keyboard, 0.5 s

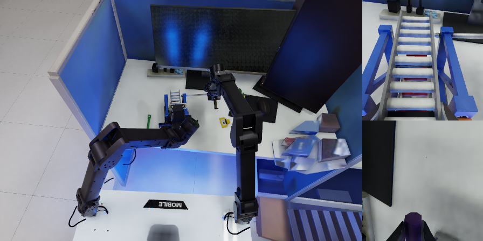R 170 818 713, -3 86 51, 9 51 -86, 14. L 3 820 580, -9 40 91, 100 0 10, 47. Camera 946, 2 83 56, 100 -3 0

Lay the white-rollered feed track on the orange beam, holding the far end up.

R> a11 s1 x14 L> x14
